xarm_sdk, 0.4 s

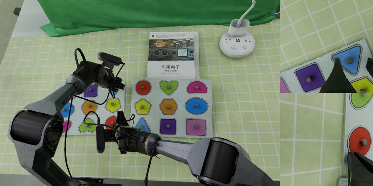R 218 186 20, 34 34 -88, 92 8 39, 4. L 398 227 47, 30 -2 -95, -35 -93 -9, 49. Camera 1 -5 837, 41 13 -90, 6 -99 -12
right.set_servo_cartesian([218.4, 185.7, 20.4, 156.1, -16.7, 102.5])
right.set_gripper_position(33)
left.set_servo_cartesian([398.1, 227.0, 46.5, -174.7, -16.5, -22.3])
left.set_gripper_position(419)

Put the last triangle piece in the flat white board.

right.set_servo_cartesian([219.4, 187.5, 27.1, 157.2, -15.1, 102.1])
right.set_gripper_position(37)
left.set_servo_cartesian([398.0, 227.0, 62.2, -175.1, -16.3, -22.1])
left.set_gripper_position(430)
